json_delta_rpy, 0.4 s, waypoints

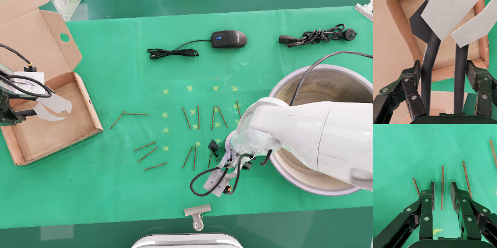R 297 -125 14, -9 6 -99, 52 85 0, 23. L 430 372 177, 2 4 -100, -99 -12 -2, 64. Camera 252 -20 953, 16 0 -99, -2 -100 0

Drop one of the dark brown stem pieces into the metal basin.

{"right": {"position": {"x": -0.3, "y": -0.2, "z": 1.2}, "rotation": {"roll": 0.0, "pitch": 0.0, "yaw": 0.1}, "grip": 0.22}, "left": {"position": {"x": 0.2, "y": -0.1, "z": 0.2}, "rotation": {"roll": -0.2, "pitch": 0.2, "yaw": -0.8}, "grip": 0.23}}
